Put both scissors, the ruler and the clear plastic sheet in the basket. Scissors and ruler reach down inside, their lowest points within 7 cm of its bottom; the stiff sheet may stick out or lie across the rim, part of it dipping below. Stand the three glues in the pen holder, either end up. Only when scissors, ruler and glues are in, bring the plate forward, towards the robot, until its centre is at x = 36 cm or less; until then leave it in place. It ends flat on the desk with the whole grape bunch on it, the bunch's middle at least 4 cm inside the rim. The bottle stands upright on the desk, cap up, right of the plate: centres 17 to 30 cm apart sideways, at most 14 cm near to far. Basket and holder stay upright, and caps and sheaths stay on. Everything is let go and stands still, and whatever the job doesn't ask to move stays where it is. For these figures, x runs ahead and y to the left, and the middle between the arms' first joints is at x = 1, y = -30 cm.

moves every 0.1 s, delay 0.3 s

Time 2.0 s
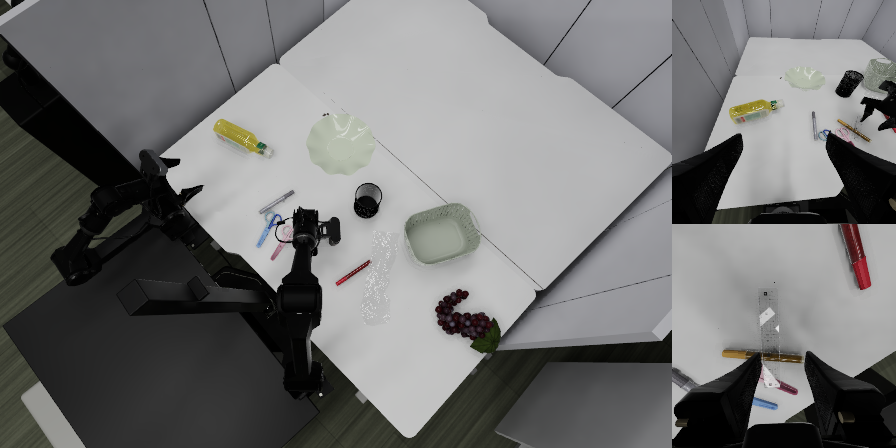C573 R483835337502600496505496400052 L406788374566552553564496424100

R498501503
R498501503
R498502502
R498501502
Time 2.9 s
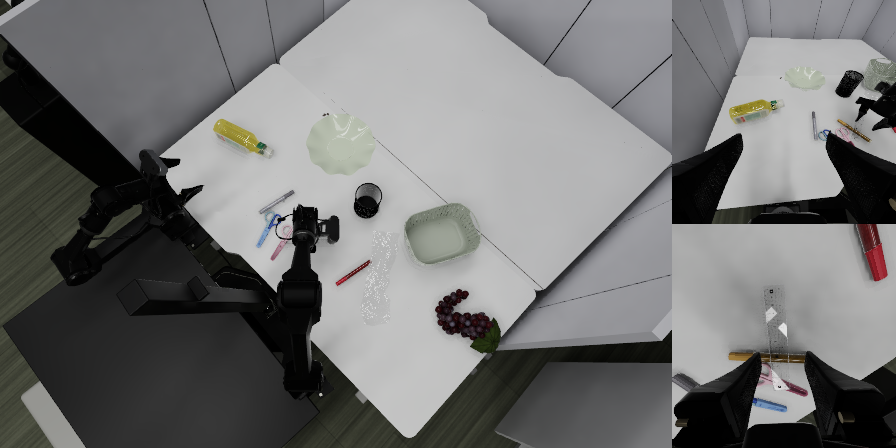C573 R482837340502600497501497400052 L406788374566552553564496424100

R504512506500496499500
R504521506500496499500
R504526504500496500500
R504523502
R503518501
R502511498
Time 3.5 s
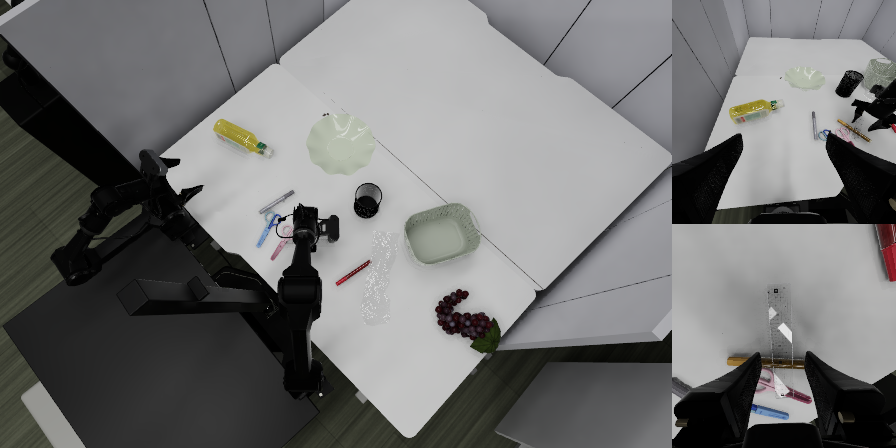C573 R482842341502600497503497400052 L406788374566552553564496424100

R502506497
R502503496499500500466
R502503496499500500466
R502503496499500500481
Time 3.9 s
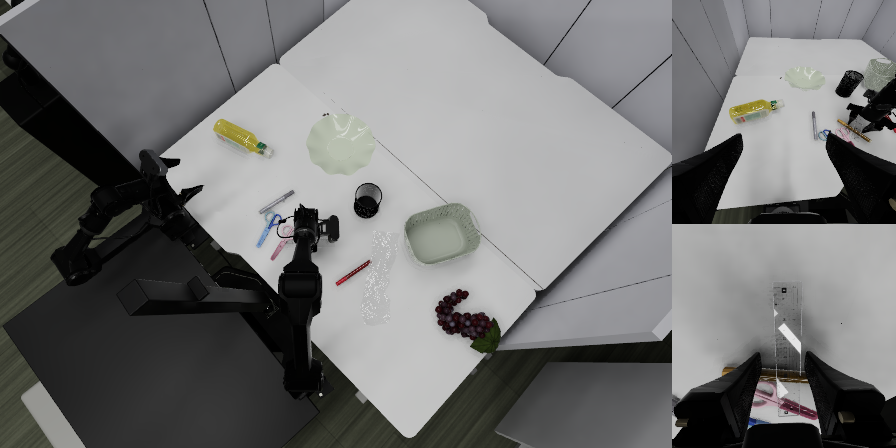C573 R482847342502600498505498400052 L406788374566552553564496424100

R502502496499500500489
R502502496499500500489
R502502496499500500489
R502495496
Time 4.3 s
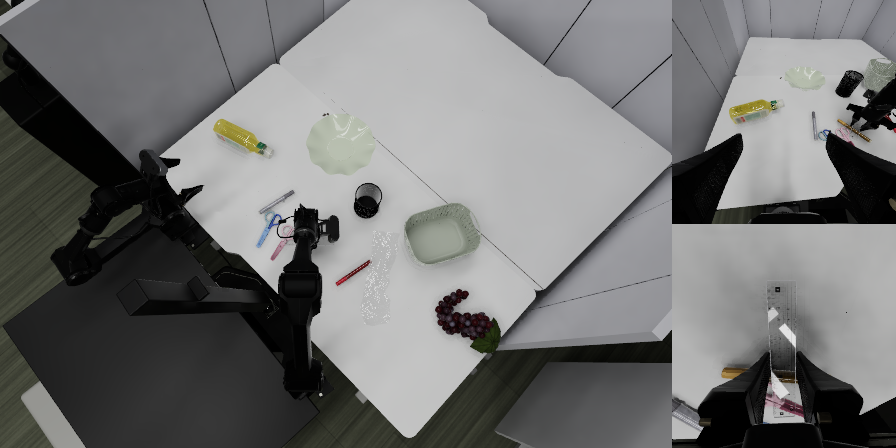C573 R482847342502600498506498400029 L406788374566552553564496424100

R501487497
R501475498
R501463499
R501463501
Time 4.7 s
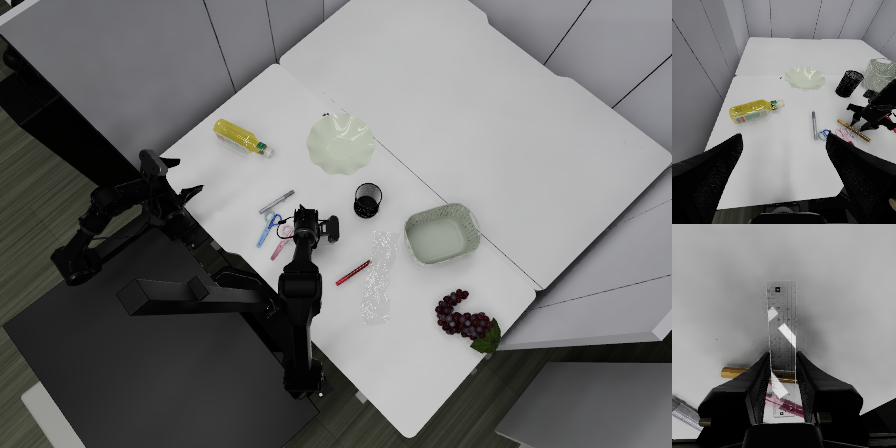C573 R482847342502600498506498400029 L406788374566552553564496424100

R501469503
R501480503
R501487503
R501489503
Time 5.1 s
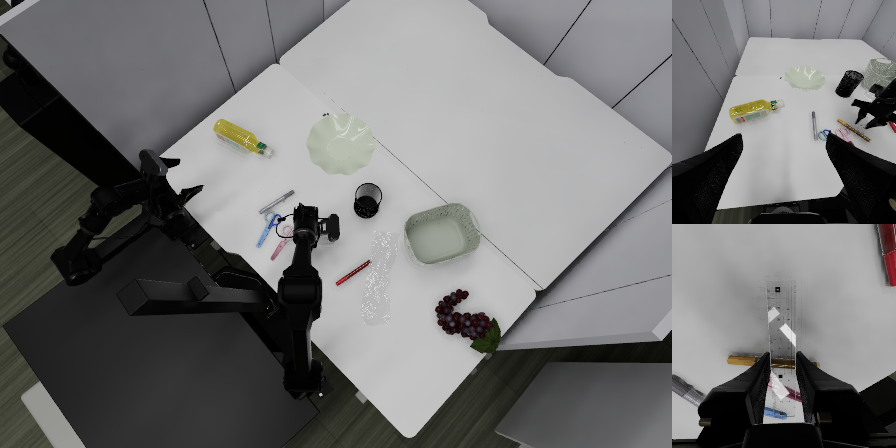C573 R482839341502600497506497400029 L406788374566552553564496424100

R501490504
R501490504
R501490504
R501492503
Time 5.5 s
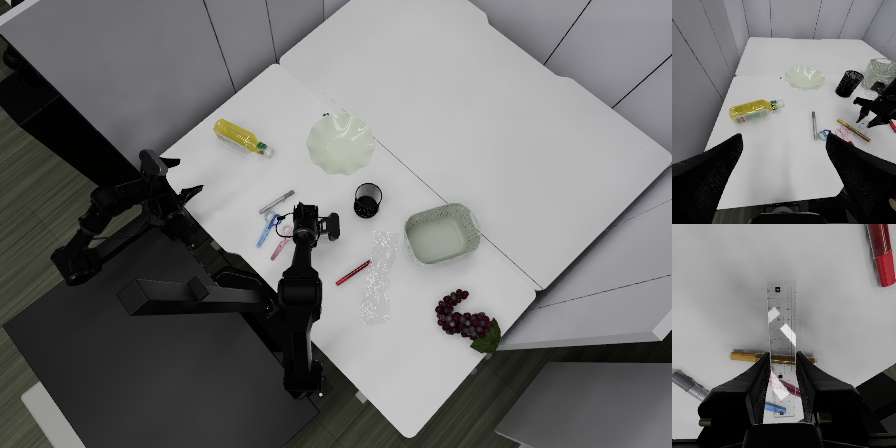C573 R482838341502600497506497400029 L406788374566552553564496424100

R500495501
hold
hold
hold
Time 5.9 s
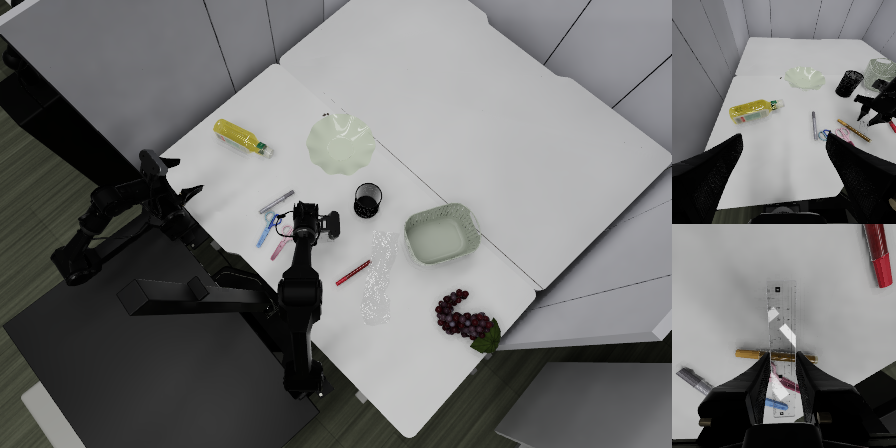C573 R482836342502600498506498400029 L406788374566552553564496424100

hold
R507497500501498500490
R514494499501497500490
R534485498503494499490
R550479498505491498490
R565474498507487497490
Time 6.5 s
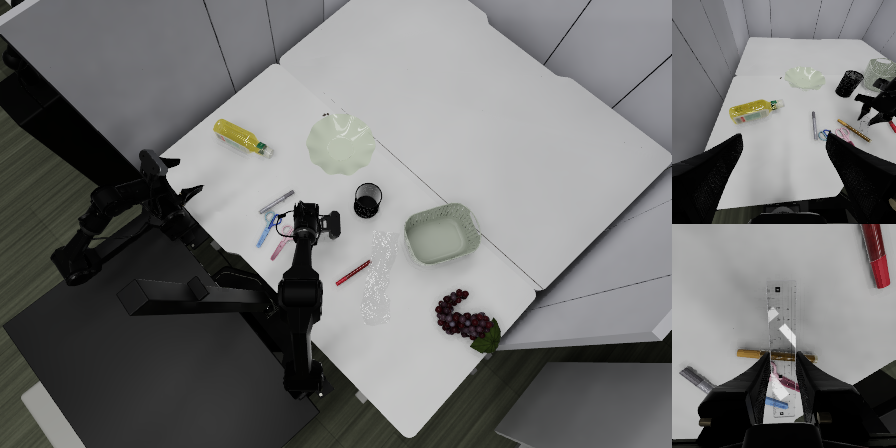C573 R483835342502600498506498400029 L406788374566552553564496424100

R573472499507485495490
R577470501508483493490
R578469503509482491490
R578469504508481489490
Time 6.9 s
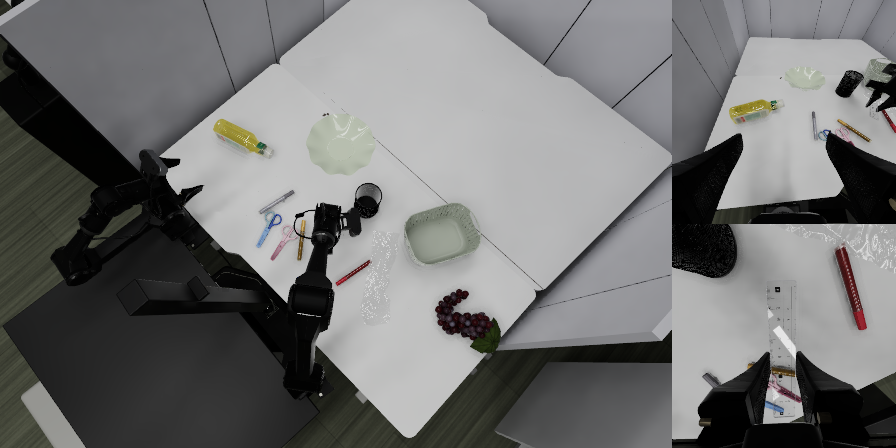C573 R497828342502600504512504401029 L406788374566552553564496424100

R578470504508481488490
R578472504507480486490
R579476503505480485490
R580483503503479483490
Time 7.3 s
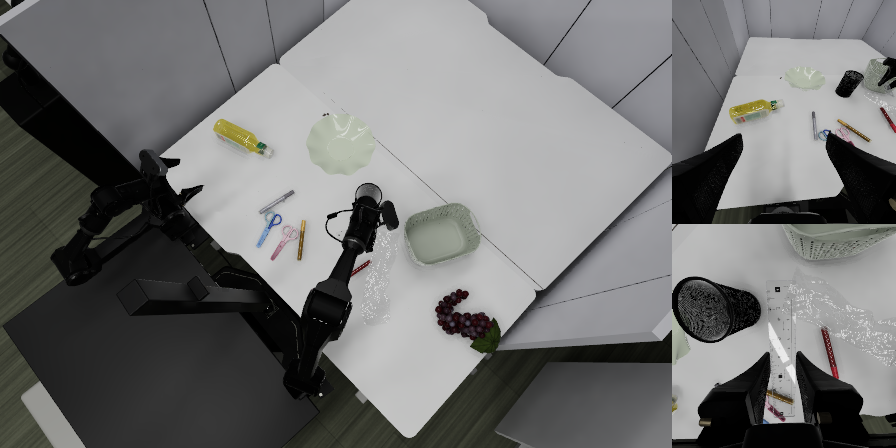C573 R526816344508598517531514406029 L406788374566552553564496424100

R581486503501479482490
R580500501498479483490
R580511500496479483490
R558533499494484490490
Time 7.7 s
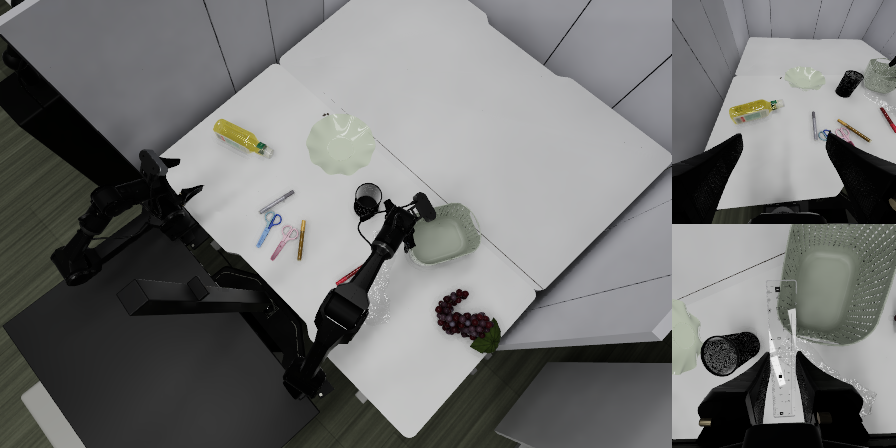C573 R552808345519594528552515416029 L406788374566552553564496424100

R536549498493489495490
R516560499493494501490
R507563503494496502490
R504557504495497502490
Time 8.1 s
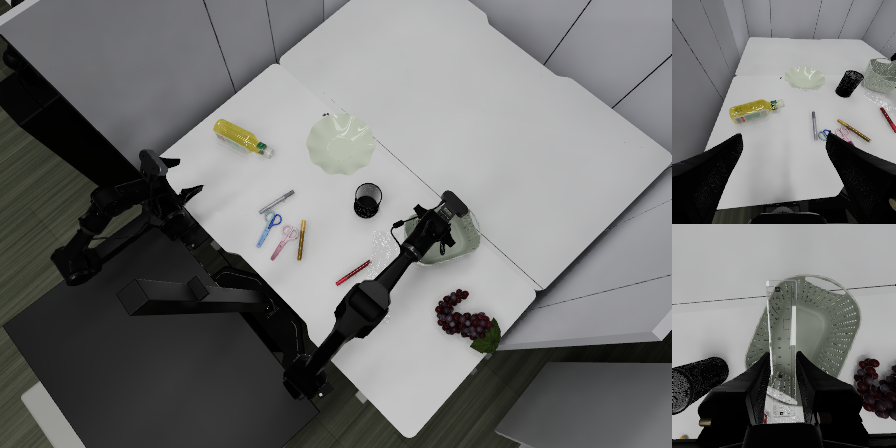C573 R576812344526592530568504427029 L406788374566552553564496424100

R502552504496498502490
R502537504497498501490
R503524504
R504512505
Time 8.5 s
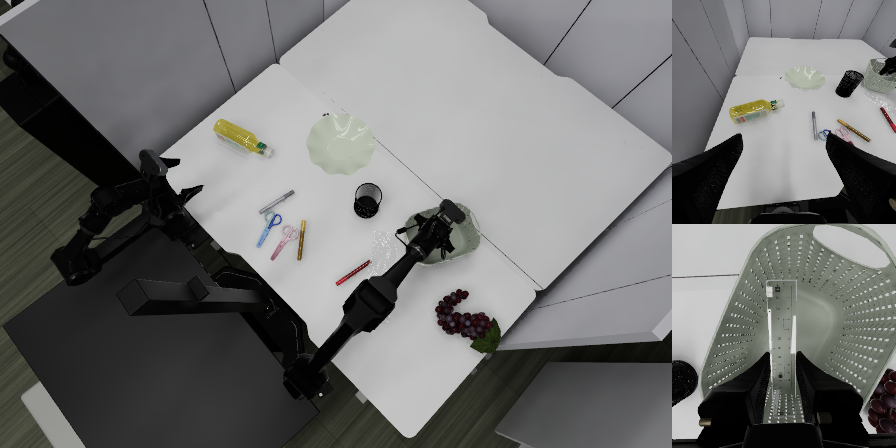C573 R578831343521595523570502429029 L406788374566552553564496424100

R504506505501498498490
R503504505501498498519
R503504504501498498519
R502503504500498498513
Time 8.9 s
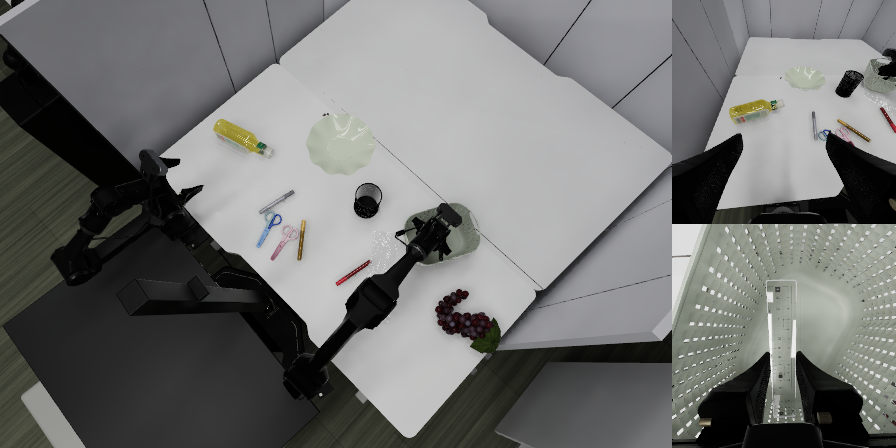C573 R578839343518596521570502429029 L406788374566552553564496424100

R502503504
R502503503
R502502502
R502501501
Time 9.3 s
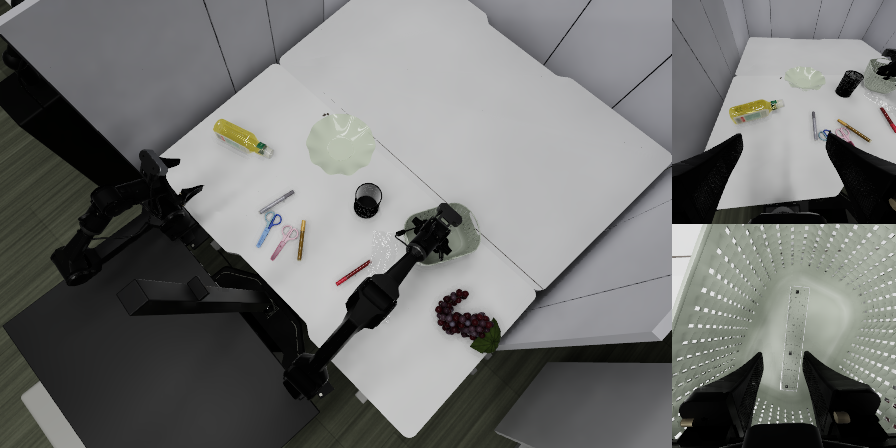C573 R578839343519596521571502429047 L406788374566552553564496424100

hold
hold
hold
hold
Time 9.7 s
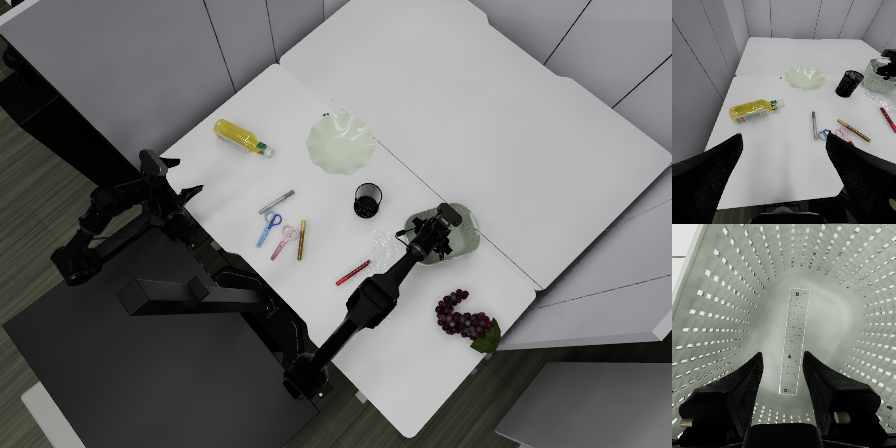C573 R579840343519596521571501430047 L406788374566552553564496424100

R497492500
R495485499
R488464497501500499500
R479445496502500499500
R460439498501500501500
R445441502501499503500
R429457507499498505500
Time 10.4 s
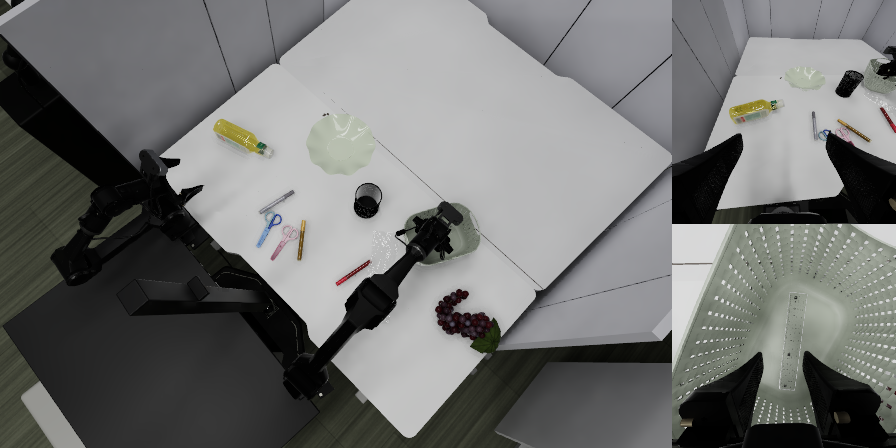C573 R578834343521595523572501430047 L406788374566552553564496424100

R419471510498496506500
R414485510497496507500
R413492509497495508500
R414503506495495508496
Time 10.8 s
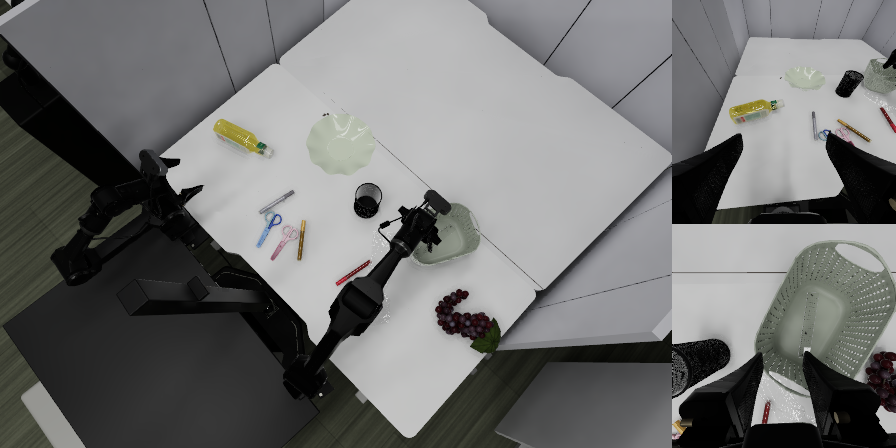C573 R562815346520594526574503432047 L406788374566552553564496424100

R414510505493495508500
R414519503491495508500
R415525501490495508500
R416527498489495507500
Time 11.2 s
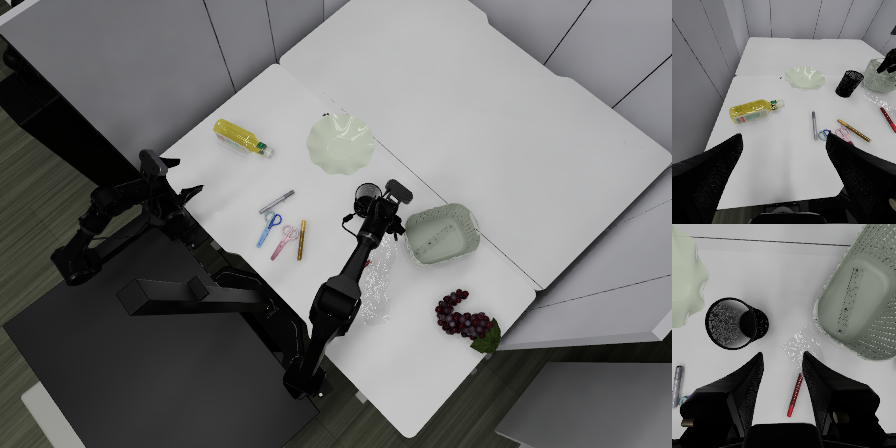C573 R535812350513596524578505438045 L406788374566552553564496424100

R417528496489495507500
R417530494489494506495
R416530493489494505495
R416530492490494503500
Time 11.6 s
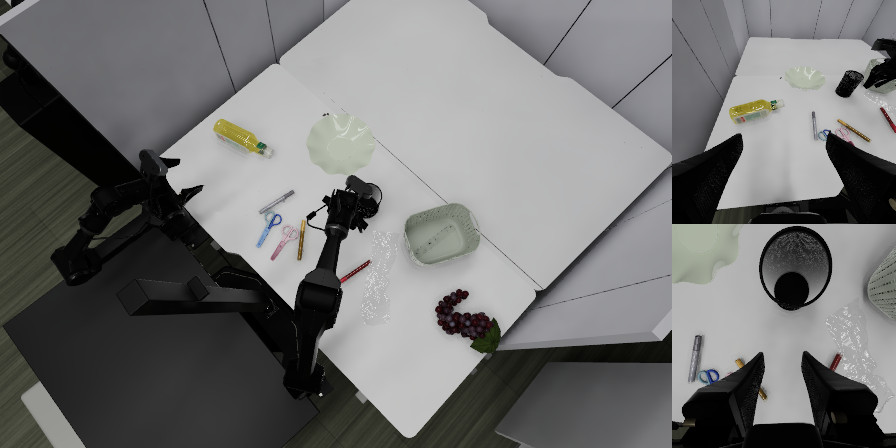C573 R508818352507598517583504444044 L406788374566552553564496424100

R417529492491494502500
R422526493492495502500
R426522494494495502500
R439518494495497502500
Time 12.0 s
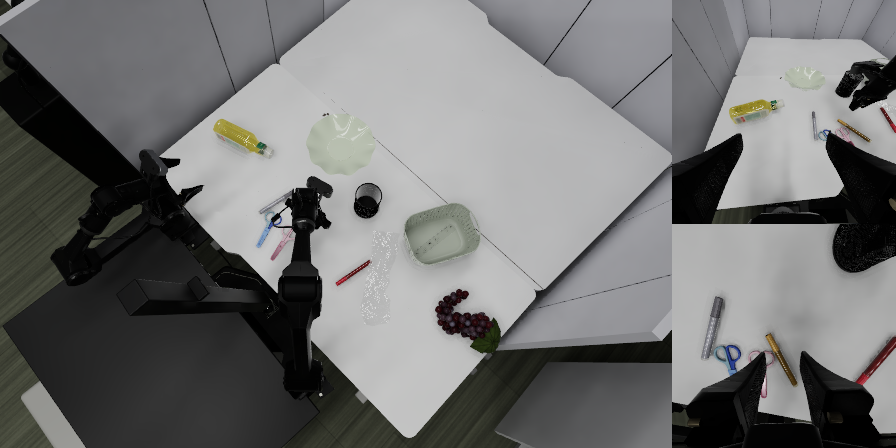C573 R481828352503600509588502452040 L406788374566552553564496424100

R449515493496498501500
R464511493496499501500
R476507493496500501500
R488504493497501500500
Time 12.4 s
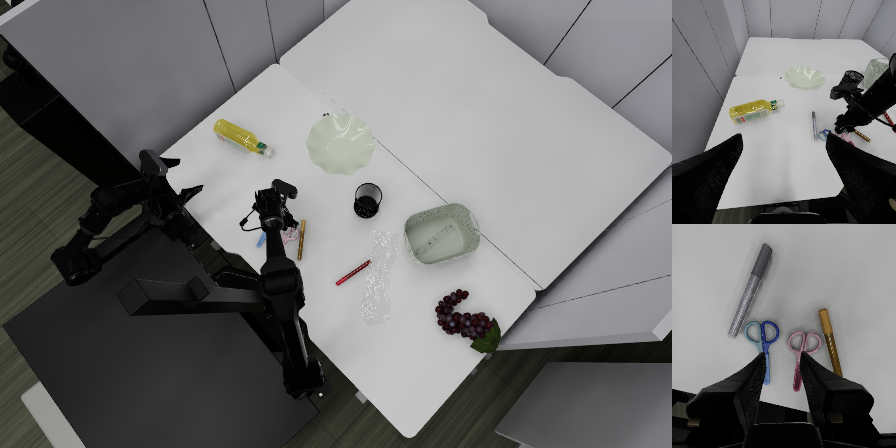C573 R458835352501600506591501459040 L406788374566552553564496424100

R494502493497501500500
R497501493497502500500
R498501493497501500500
R498501493497501500500
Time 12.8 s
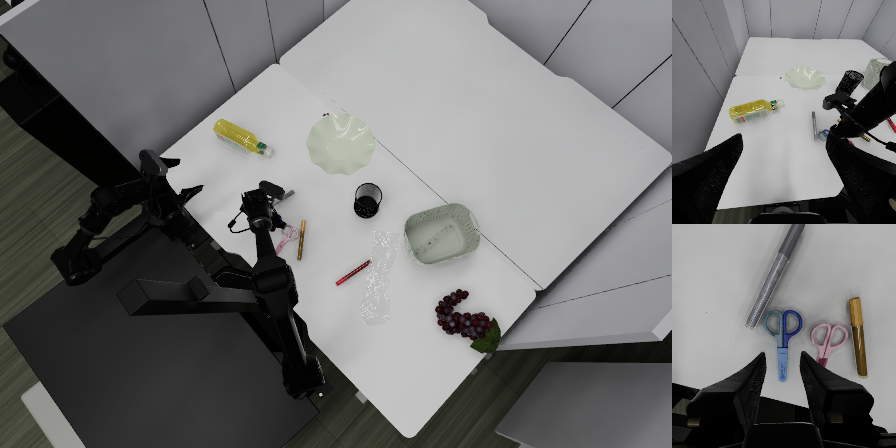C573 R451837351501600505592501461040 L406788374566552553564496424100

R498502493497501500500
R499501494
R499501496
R499501497
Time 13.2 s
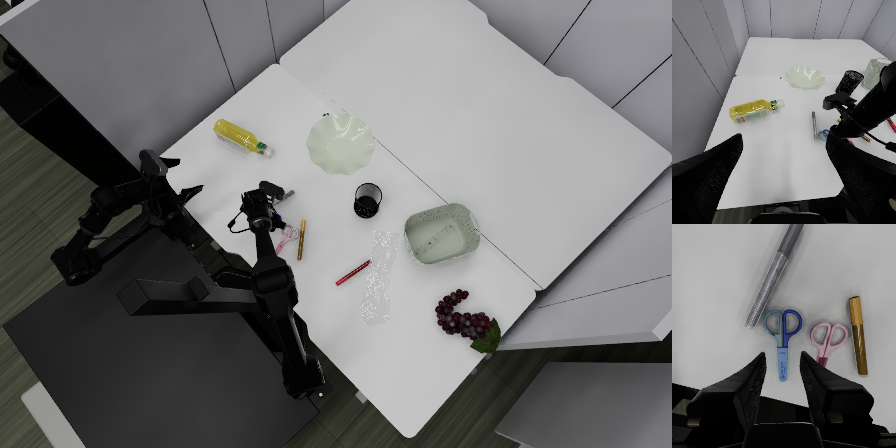C573 R450837351501600505592501460040 L406788374566552553564496424100

R499501498
hold
hold
hold
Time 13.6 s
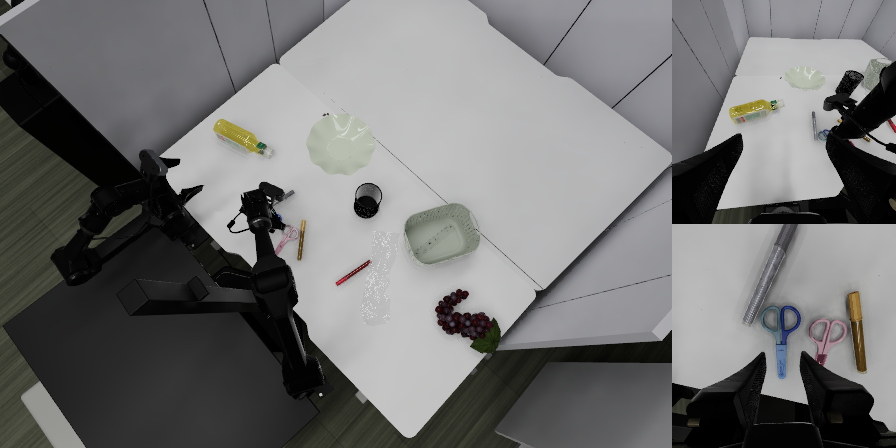C573 R450837350501600503591500459040 L406788374566552553564496424100

hold
R499507502
R497514504499500500500
R497523505498500500500
R496527506498500500500
R497522505
R498516505
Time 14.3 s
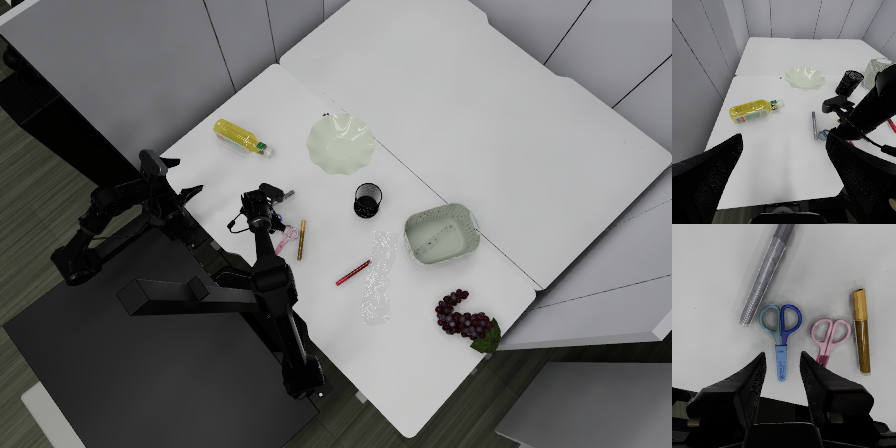C573 R450840350502600501591499459040 L406788374566552553564496424100

R498507505
R498503506
R498503507502500501466
R498503507502500501466
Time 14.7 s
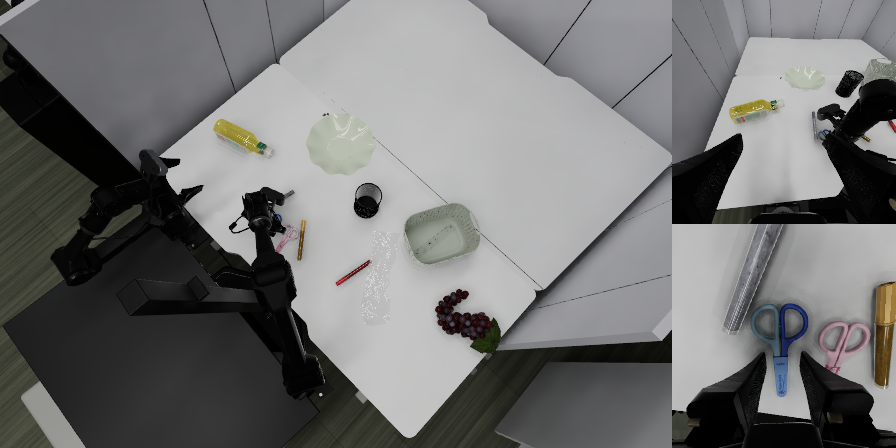C573 R450847349503600497591496459040 L406788374566552553564496424100

R499503505502500500481
R500503504502500500491
R500502504502500500491
R500502504501500500491
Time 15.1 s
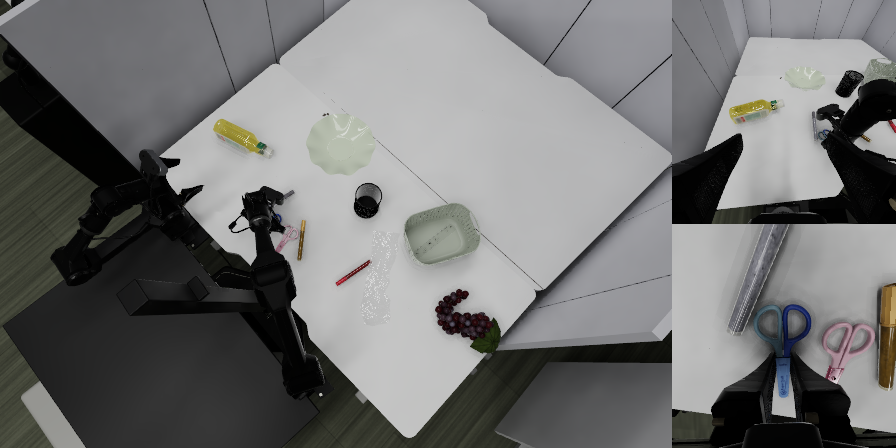C573 R449847350502600497591497459016 L406788374566552553564496424100

R500495503502500500490
R500487503503500500490
R501475502505500501490
R501463502507500501490
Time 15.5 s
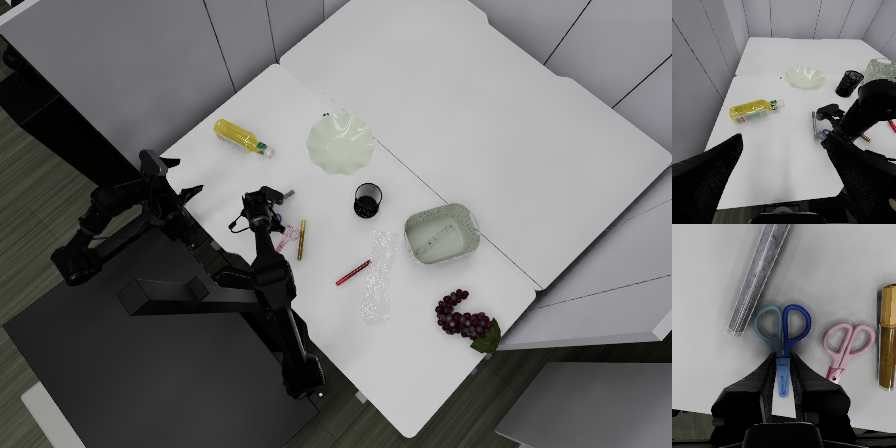C573 R449847350501600498591498459016 L406788374566552553564496424100

R501462501506500501490
R501468501505500501490
R501480499
R502487498
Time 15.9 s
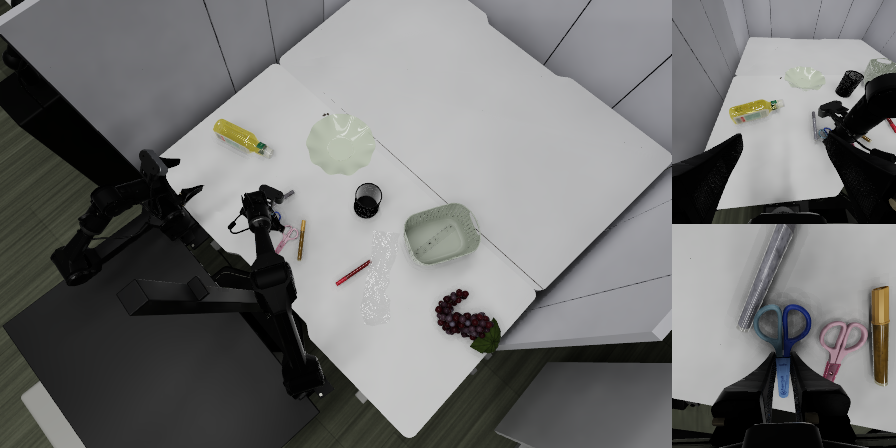C573 R449843351500600502591501459016 L406788374566552553564496424100

R502490498
R502491498
R502491499
R502490499
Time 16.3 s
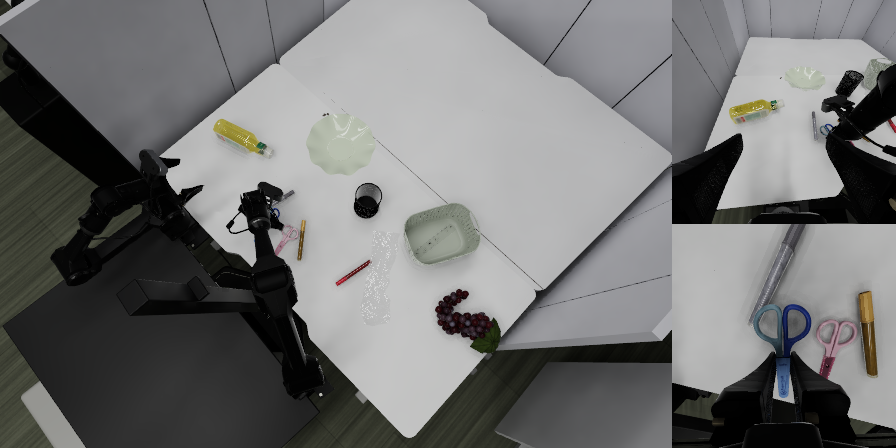C573 R449838351499600505591503459016 L406788374566552553564496424100

R501491499
R501495499
R501498498
hold
hold
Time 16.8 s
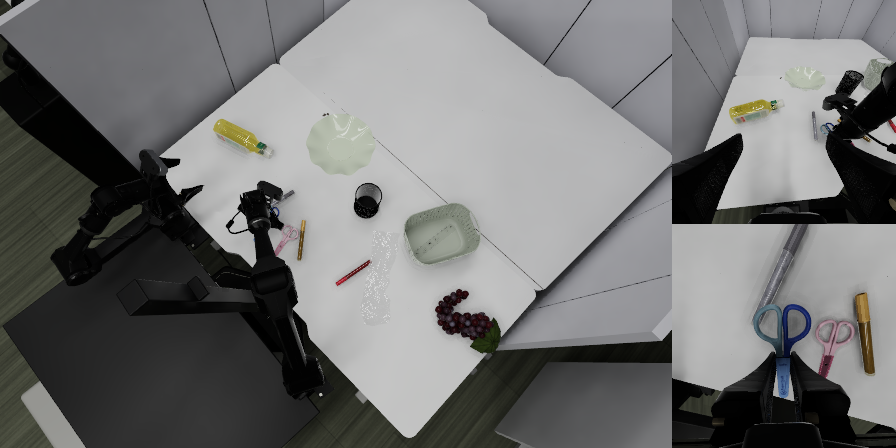C573 R448836352499600507591504459016 L406788374566552553564496424100

hold
hold
hold
hold
hold
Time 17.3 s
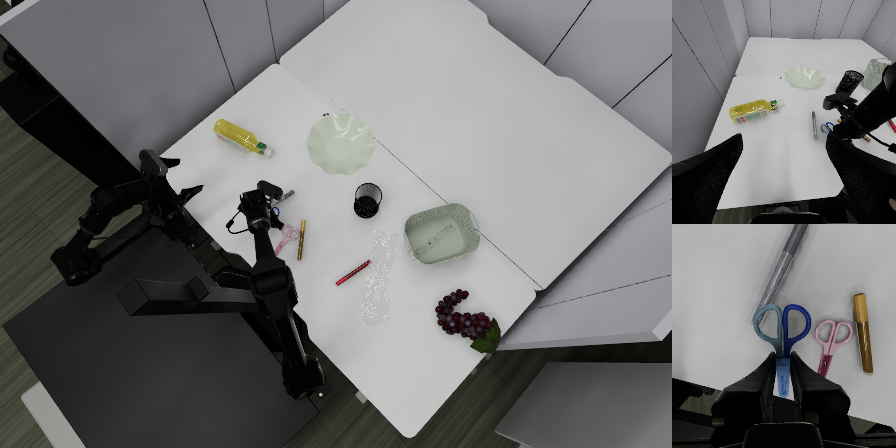C573 R449836351499600506591503459016 L406788374566552553564496424100

R508497499499502500490
R515495497499505500490
R534488493499511500490
R553482491499517500490
R569477490500523500490
R577475490501526501490
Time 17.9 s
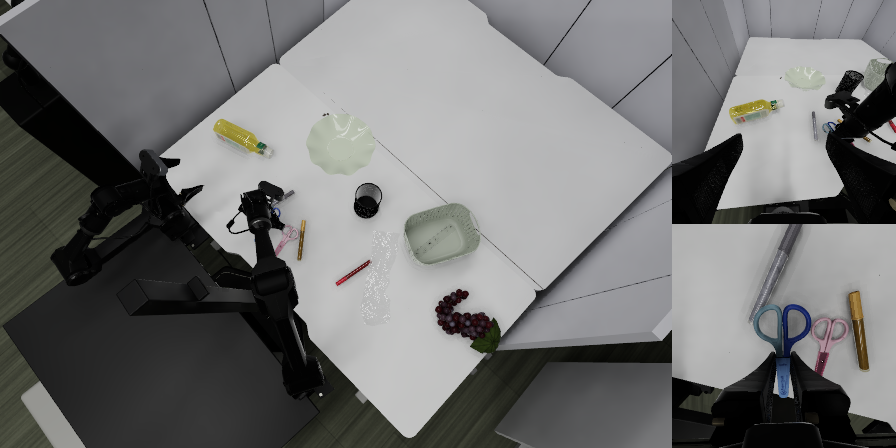C573 R451835350500600505590503457016 L406788374566552553564496424100

R580475490503528501490
R580476490504529501490
R580477492505529500490
R580478494506529500490
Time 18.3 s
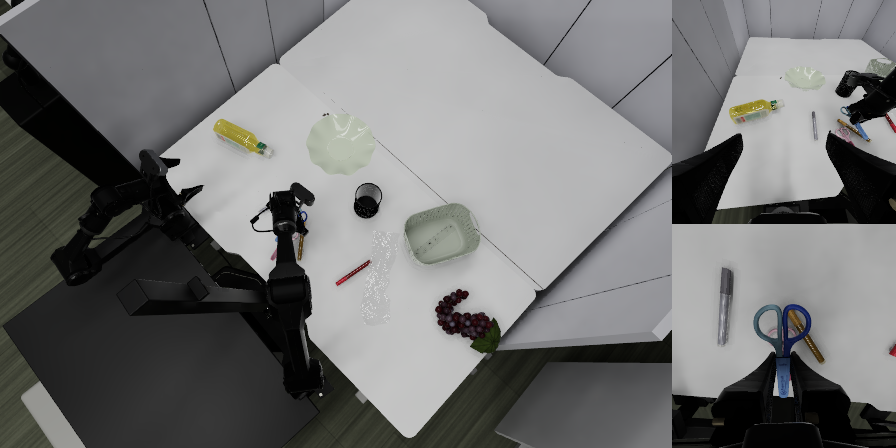C573 R472827348501600505576503436016 L406788374566552553564496424100

R581479496507528500490
R582480498508528500490
R583482501509528499490
R584482503510528498490
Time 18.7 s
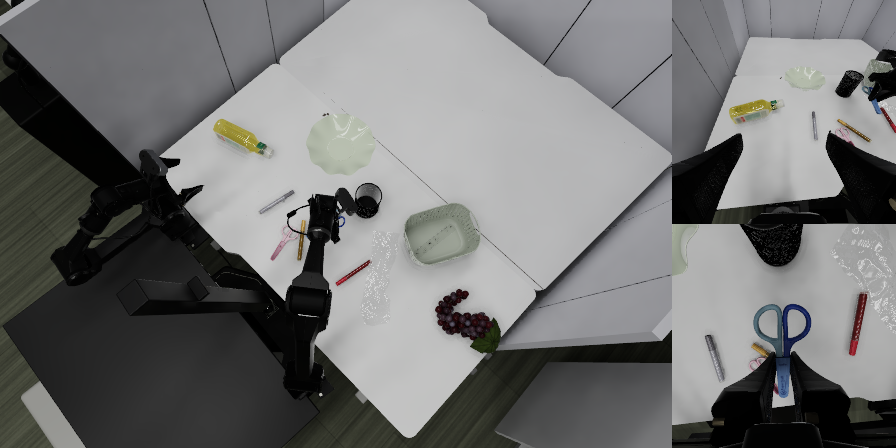C573 R498819346503599510551507414016 L406788374566552553564496424100

R584487502510527498490
R585494500508526498490
R585502498507525498490
R585506497507524498490
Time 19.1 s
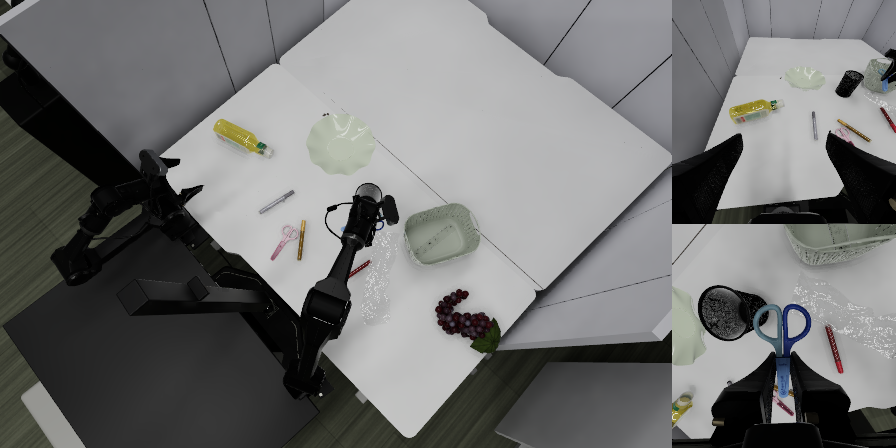C573 R525812347509598518521516403016 L406788374566552553564496424100

R585510495507523498490
R585513495508522497490
R567526495505518498490
R550538496503513499490
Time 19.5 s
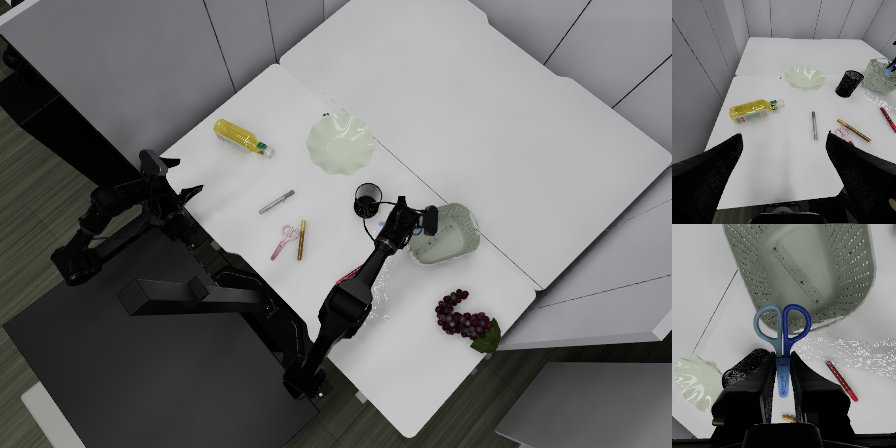C573 R553812347517596522493523403016 L406788374566552553564496424100

R529551500500507501490
R515558504499503502490
R508554504498501502490
R505549504498500502490
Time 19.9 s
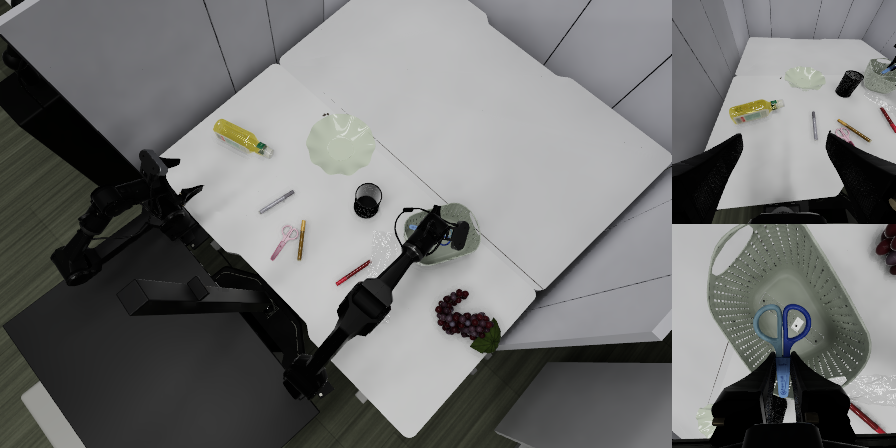C573 R574821344521595521473526407016 L406788374566552553564496424100

R504536503
R504524504
R505512505
R504507504
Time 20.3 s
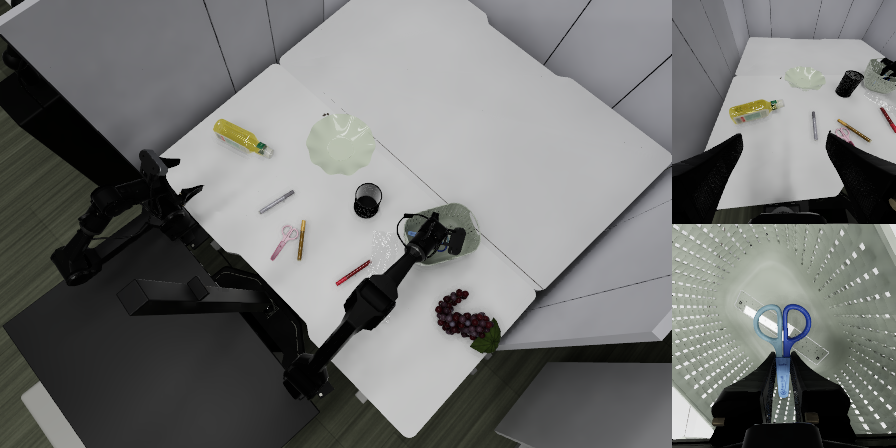C573 R575839344517597516471521407016 L406788374566552553564496424100

R504505503501500499519
R503505502501500500519
R503505502501500500513
R503504502
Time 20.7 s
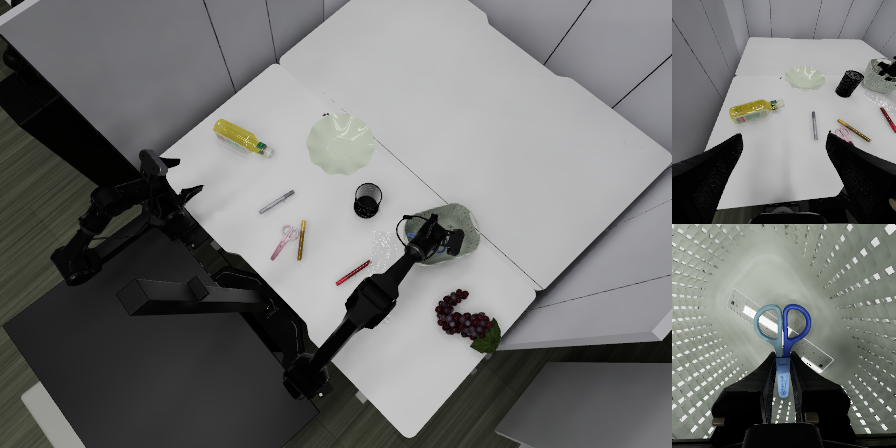C573 R576842345518597517471521407019 L406788374566552553564496424100

R502503503
R502501503
R502500502
hold
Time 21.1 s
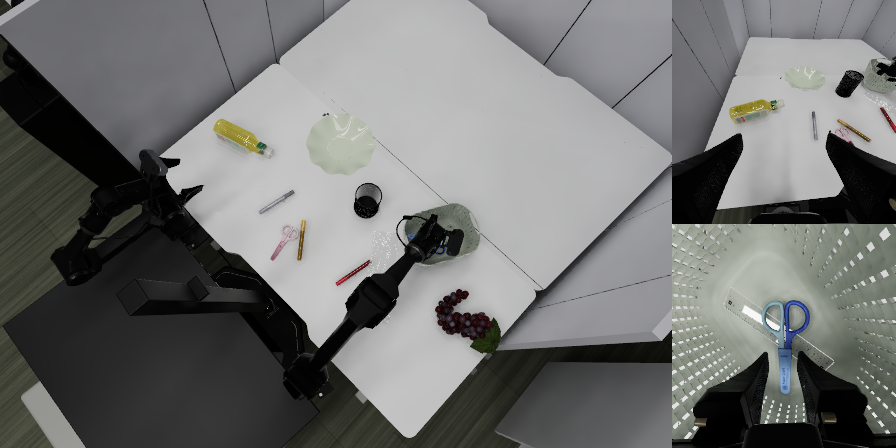C573 R576843345517597516471521407034 L406788374566552553564496424100

hold
hold
hold
R498492499
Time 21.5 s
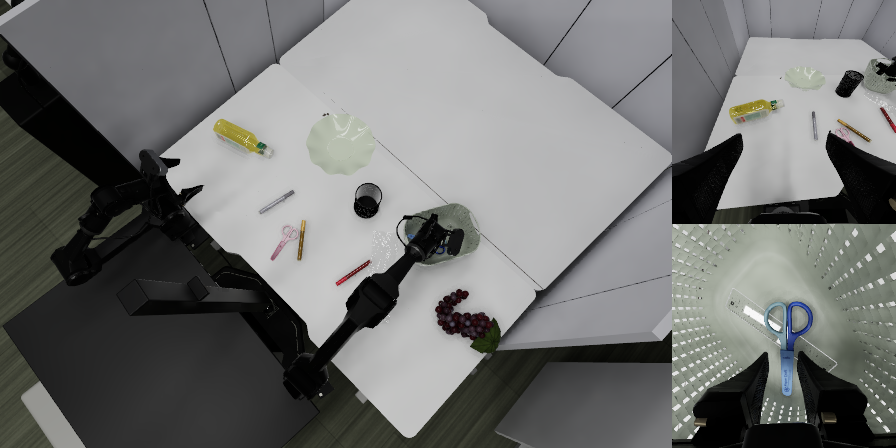C573 R576843345518597517472522406034 L406788374566552553564496424100

R496483498
R490460497501500499500
R484440494
R470429496501497499500
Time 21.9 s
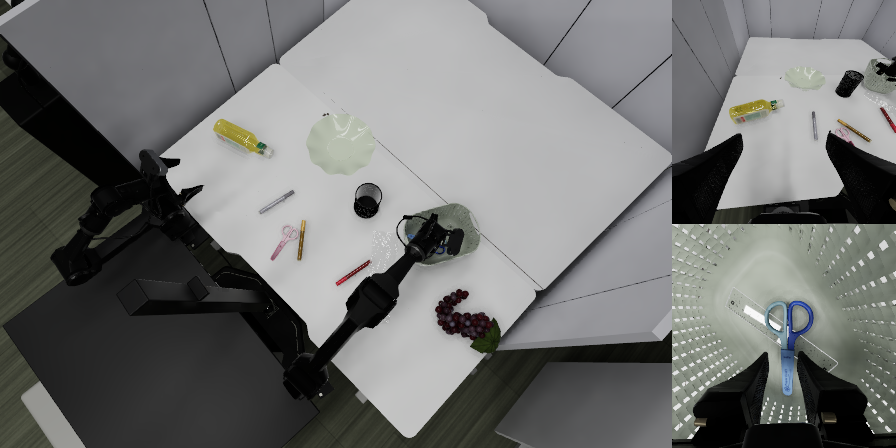C573 R576843346518597517472522407034 L406788374566552553564496424100

R458427499501493498500
R438441506499486498500
R425454510498480498500
R415477506495476500500
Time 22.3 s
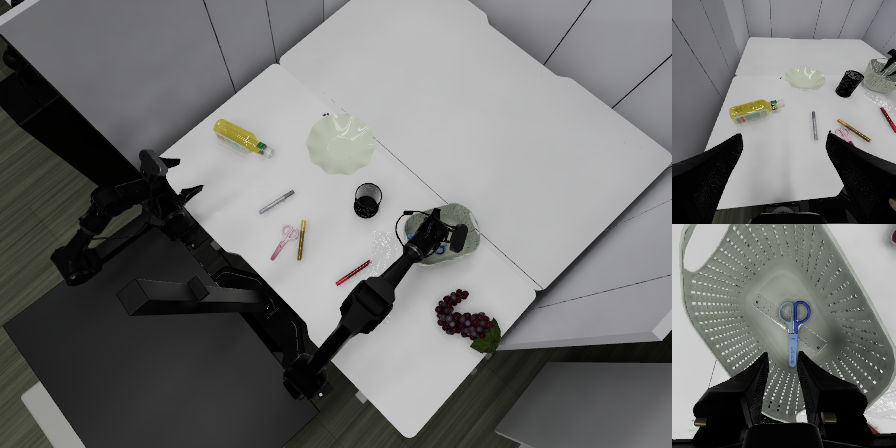C573 R573824345521595521474526407034 L406788374566552553564496424100

R411494500492474501500
R412511495489474502500
R413520494488473503500
R415525493488473503500
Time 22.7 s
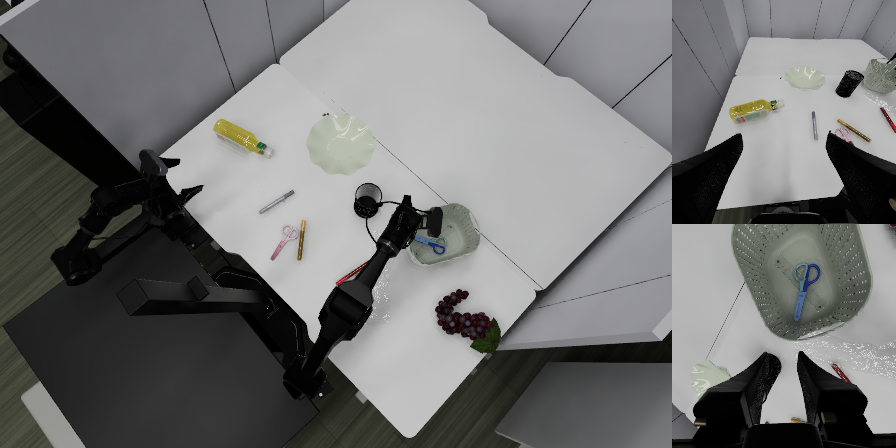C573 R549809348518595525495526404034 L406788374566552553564496424100

R416527493489472502500
R416528493490471501500
R417528494491470501500
R417529494491470501500
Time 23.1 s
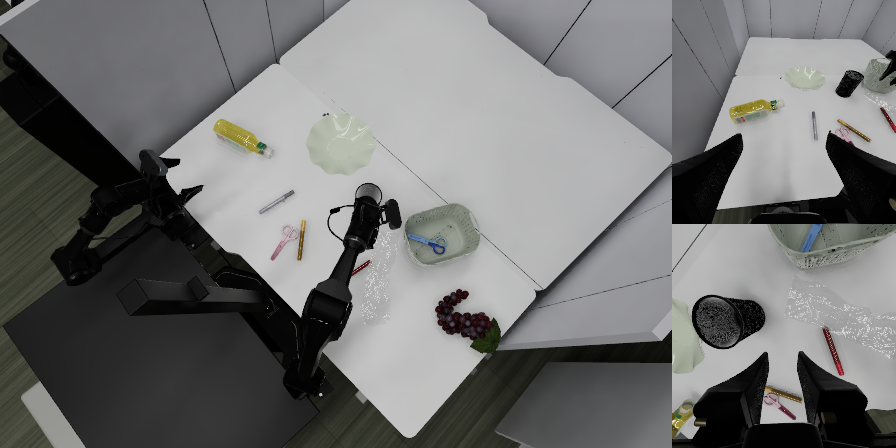C573 R521815345508598516524513404034 L406788374566552553564496424100

R418531494491470501500
R421534493491471500500
R424534492492472500500
R436529492494476499500
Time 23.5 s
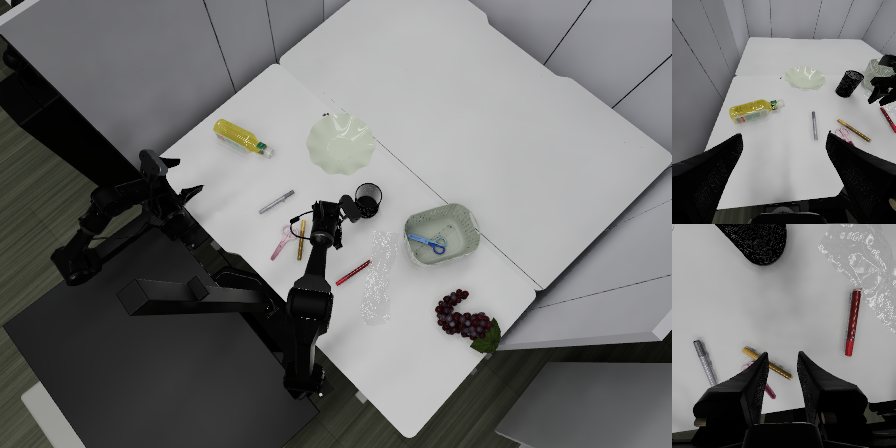C573 R494824342503600508555505416034 L406788374566552553564496424100

R447524493495480499500
R464516495497486500500
R475510497498490500500
R487505498499495500500
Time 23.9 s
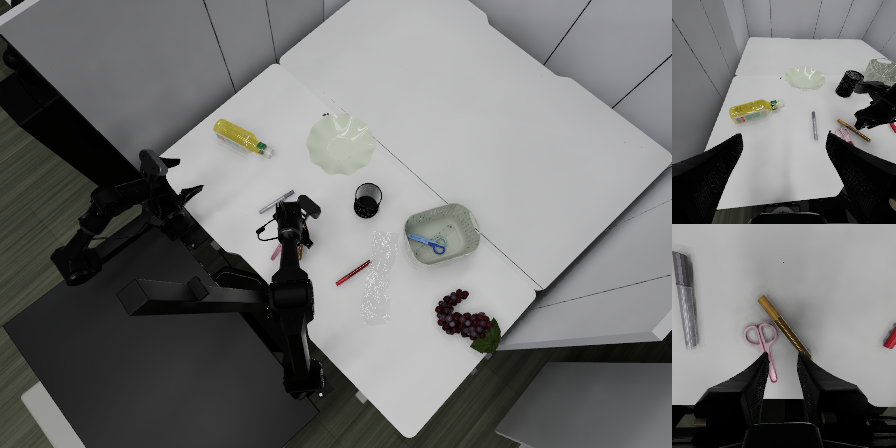C573 R473833340502600501576499435034 L406788374566552553564496424100

R494502498
R496501498
R497501498
R497501498
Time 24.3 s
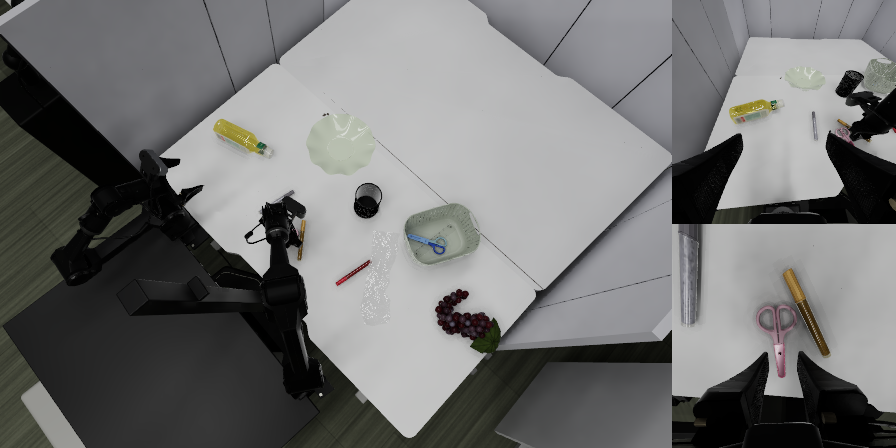C573 R464837339501600499584498445034 L406788374566552553564496424100

R497501498
R498501498
R499501499
hold
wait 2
